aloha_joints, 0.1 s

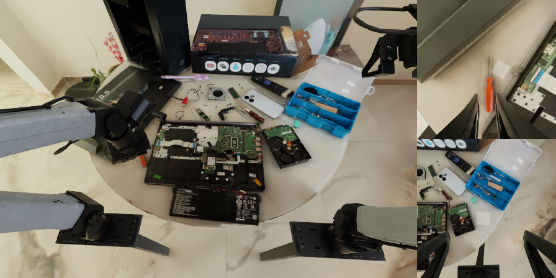R joints -13 76 98 -83 -6 -11, 273 -356 307, 48 0 -88, -1 -100 0, 98. L joints -25 74 38 -45 -12 -52, 215 251 42, 24 13 -96, 47 -88 0, 24. Camera -77 -2 556, 57 5 -82, 5 -100 -3
[-0.429, 1.293, 0.665, -0.777, -0.210, -0.900, 0.24, -0.230, 1.329, 1.703, -1.454, -0.103, -0.195, 1.00]

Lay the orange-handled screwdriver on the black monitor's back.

[-0.428, 1.299, 0.672, -0.785, -0.209, -0.899, 0.23, -0.230, 1.329, 1.703, -1.454, -0.103, -0.195, 1.00]
